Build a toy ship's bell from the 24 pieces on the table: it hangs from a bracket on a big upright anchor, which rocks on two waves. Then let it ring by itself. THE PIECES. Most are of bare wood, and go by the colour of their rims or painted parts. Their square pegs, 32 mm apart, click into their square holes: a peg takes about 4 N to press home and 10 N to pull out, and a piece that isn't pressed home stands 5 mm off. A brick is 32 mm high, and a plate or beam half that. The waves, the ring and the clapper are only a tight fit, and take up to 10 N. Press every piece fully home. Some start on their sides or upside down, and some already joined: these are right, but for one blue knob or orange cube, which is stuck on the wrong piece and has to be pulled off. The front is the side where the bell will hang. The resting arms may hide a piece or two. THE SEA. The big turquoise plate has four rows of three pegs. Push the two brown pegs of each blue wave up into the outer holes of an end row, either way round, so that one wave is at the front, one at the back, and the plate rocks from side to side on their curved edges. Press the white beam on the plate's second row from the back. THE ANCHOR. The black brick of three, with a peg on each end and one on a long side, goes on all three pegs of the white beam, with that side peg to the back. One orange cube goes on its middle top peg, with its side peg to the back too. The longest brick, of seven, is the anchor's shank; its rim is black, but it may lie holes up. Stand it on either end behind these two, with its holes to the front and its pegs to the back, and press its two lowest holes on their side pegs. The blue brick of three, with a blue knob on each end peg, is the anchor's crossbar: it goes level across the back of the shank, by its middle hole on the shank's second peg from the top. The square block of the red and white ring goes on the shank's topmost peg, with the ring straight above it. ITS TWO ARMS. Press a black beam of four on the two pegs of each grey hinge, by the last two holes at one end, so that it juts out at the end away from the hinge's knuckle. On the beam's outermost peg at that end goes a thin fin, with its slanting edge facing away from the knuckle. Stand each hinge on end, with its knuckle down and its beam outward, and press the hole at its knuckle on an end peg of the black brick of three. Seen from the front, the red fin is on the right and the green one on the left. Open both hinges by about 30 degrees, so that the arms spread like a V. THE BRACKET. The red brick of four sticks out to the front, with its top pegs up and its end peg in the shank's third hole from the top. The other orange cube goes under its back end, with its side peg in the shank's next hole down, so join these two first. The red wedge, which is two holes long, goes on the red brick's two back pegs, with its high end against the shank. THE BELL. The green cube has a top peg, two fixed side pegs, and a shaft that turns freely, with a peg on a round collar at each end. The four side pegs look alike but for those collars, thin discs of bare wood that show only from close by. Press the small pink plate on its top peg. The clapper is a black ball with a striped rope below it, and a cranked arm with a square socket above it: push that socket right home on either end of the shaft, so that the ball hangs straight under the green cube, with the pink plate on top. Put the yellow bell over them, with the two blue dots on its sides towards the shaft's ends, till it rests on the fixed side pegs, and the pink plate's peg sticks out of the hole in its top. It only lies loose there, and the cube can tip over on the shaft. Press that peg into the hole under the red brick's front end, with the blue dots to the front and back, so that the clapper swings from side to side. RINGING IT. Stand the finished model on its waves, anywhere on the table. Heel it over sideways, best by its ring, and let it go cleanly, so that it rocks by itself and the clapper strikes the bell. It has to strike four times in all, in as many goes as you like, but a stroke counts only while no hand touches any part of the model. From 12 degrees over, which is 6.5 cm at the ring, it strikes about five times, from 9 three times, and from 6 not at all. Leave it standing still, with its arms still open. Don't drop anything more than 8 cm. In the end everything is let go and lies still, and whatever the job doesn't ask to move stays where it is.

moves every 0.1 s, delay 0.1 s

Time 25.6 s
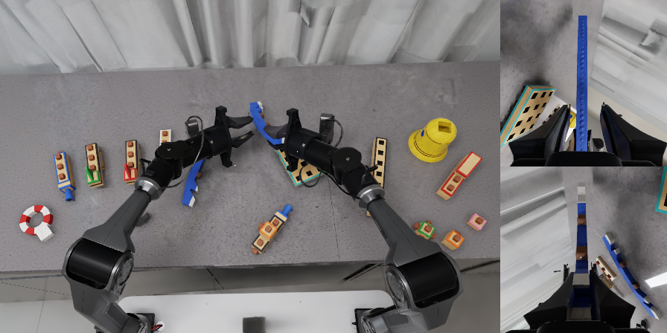C565 R504688364430542558505584445014 L497691370574534558496416554033

L510506507
L508505506
L507505506
L506505507
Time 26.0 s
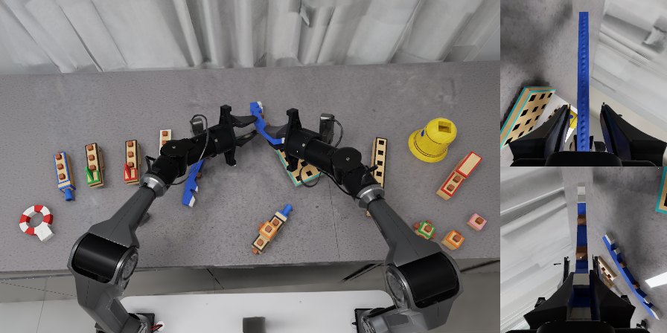C565 R504688364430542558505584445014 L500692371574534558496416554033

L506505506
L505505505
L504504504
L503503504
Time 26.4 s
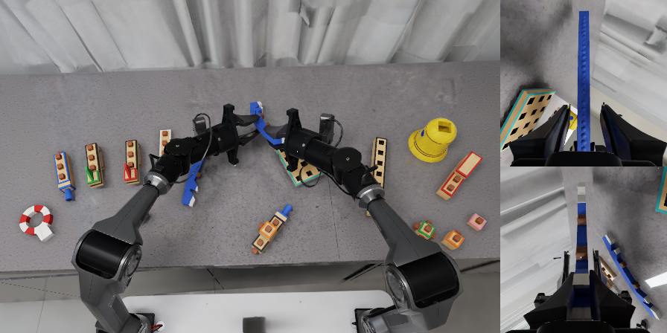C565 R504688364430542558505584445014 L501693373574534558497416554033

L502502503
L501502502
L501502502
L501502502499498500467
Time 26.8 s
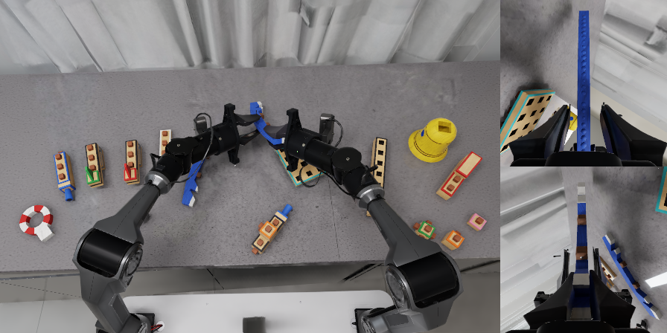C565 R504688364430542558505584445014 L502693373574534558497416554033

L500501501499499500467
L500500501500499500482
L500500501500499500487
L500500501500500500487
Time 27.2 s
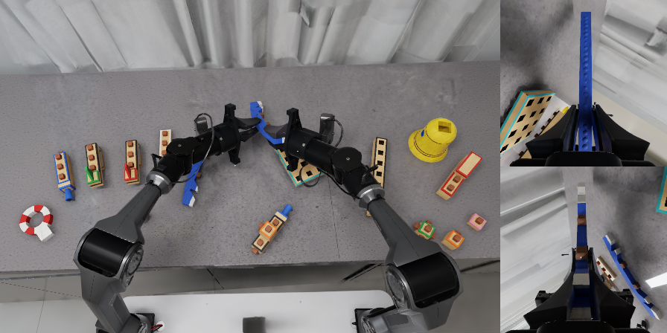C565 R504688364431542559505584446014 L502693373574534558496416555014

L500500501500500500487
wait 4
R499501499500500500519
R500501499500500500519
R500500499500500500514
R501501500 L500498498
L500497498
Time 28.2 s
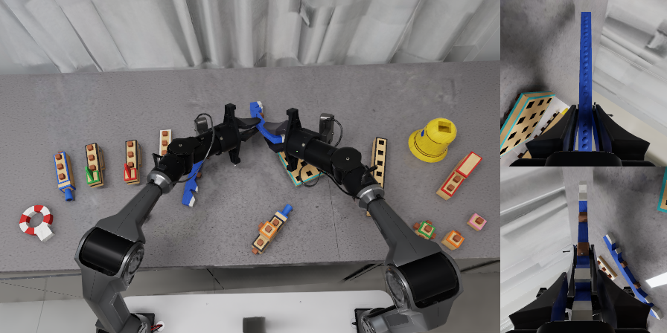C565 R504688364430542558504584446031 L502694374573535558496417555014

L500498498
R510496492 L500498498
R519490484 L500498498
R526486478 L500498498
R528485476 L500498499
R528488475 L500498499
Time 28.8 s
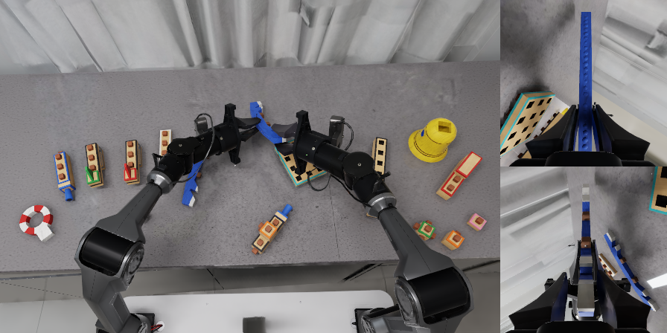C565 R510683360431540560504585447031 L502694374573535558496417555014

R528489475 L500498498
R527492479498501500500
R526493483498502500500
R518499491497502500500 L504502496504505505490
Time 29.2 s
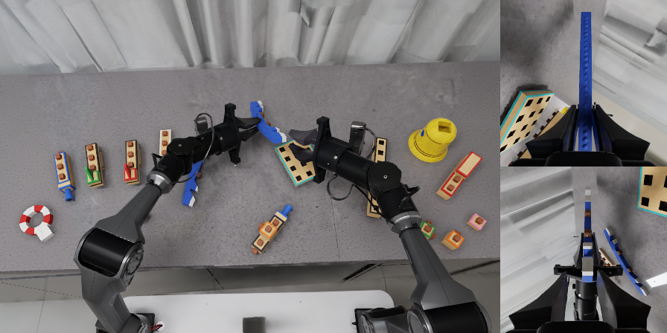C565 R519677352430539560504586448031 L502693374574534558496416555014

R510504497497502500500 L508503493509510509490
R504508502496502500500 L511503491512513512490
R503509504496502500500 L512502491514515514490
R504508504497502501500 L513504491514515514490
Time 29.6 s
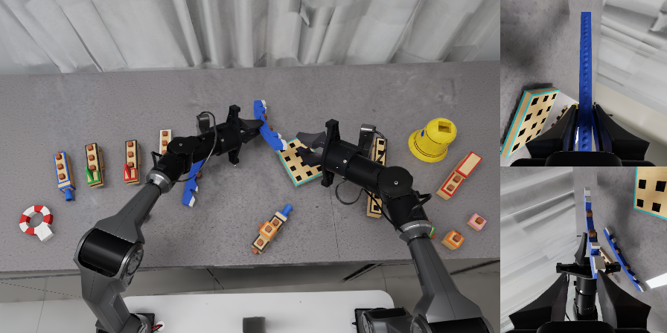C565 R522675349431540560504586448031 L504693371576536554508412547014

R504507504497502501500 L514507491514515515490
R514502502499505500500 L514508491514515514490
R523496499501508500500 L514508492514515514490
R532492498502510500500 L513507493514514514490
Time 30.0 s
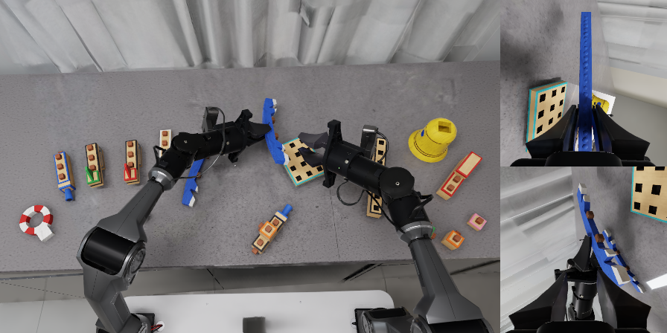C565 R524675349432540562503585448031 L508693367580541544530409530014

R536491498503512500500 L513507494514514514490
R538492498503512500500 L512507494514513514490
R538492498503513500500 L512506495514513514490
R538492499503513500500 L512506496515513514490
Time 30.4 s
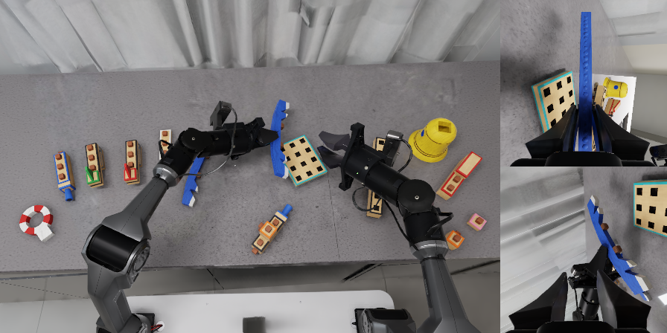C565 R535669347440536571498588453031 L512694362581548534547412510014

R538492499503513500500 L512505498515512514490
R539493500503513500500 L512505498515512513490
R540493500502513500500 L513505499515512513490
R540493500502513500500 L513504499516512512490
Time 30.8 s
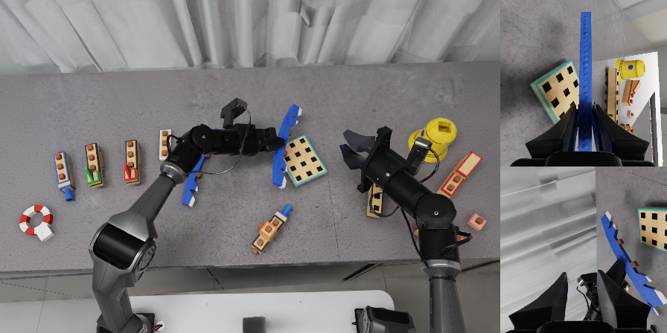C565 R546664345450532581493591460031 L516696358578556526560421488014

R539492500503513500500 L513504500517512512490
R528498502501510501500 L513503500517512512490
R517503505499506501500 L514502501517512512490
R509506507498503502500 L514501501517512511490
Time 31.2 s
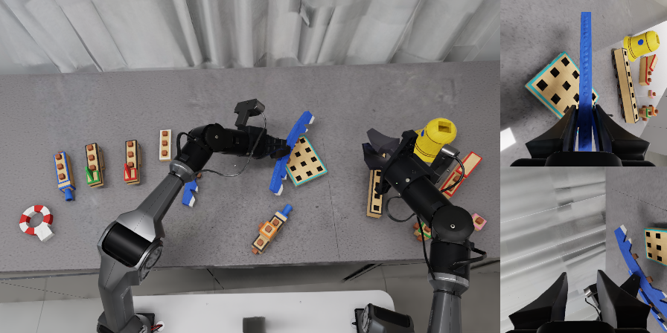C565 R556660343460528587490593465031 L519697354573565520567434466014

R507507507498502502500 L515501501517512511490
R507507508498502502500 L515500502518512510490
R507507508498502502500 L516500502518512510490
R506507507498502502500 L516500503519512510490
